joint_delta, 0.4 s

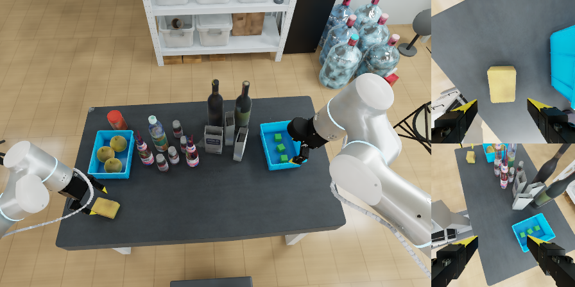R joints 43 -4 -13 110 -29 11 -35, 540 -309 358, 9 31 -95, 95 -30 -1, 84. L joints 0 -11 24 105 22 25 -58, 476 445 98, -12 -32 -94, 94 -34 0, 81. Camera 95 -17 1204, 50 -2 -87, -4 -100 0

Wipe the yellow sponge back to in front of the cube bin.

R485546474403489415416501 L500500500500500500500499
